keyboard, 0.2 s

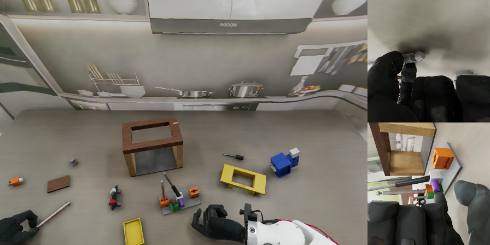R 74 660 282, -26 65 71, 94 33 4, 19, tips -17 -135 176, -17 -166 176, -15 -132 119, 0 -126 108, 13 -127 98. L -443 677 249, 63 61 48, -69 15 71, 5, tips -2 147 183, -4 161 175, -9 142 118, 2 139 106, 16 129 87. Camera 694, 1 69 72, 100 -1 0

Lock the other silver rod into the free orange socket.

R> x1 L> r4 s1 z12 thumb -3 -4 2 index -3 5 4
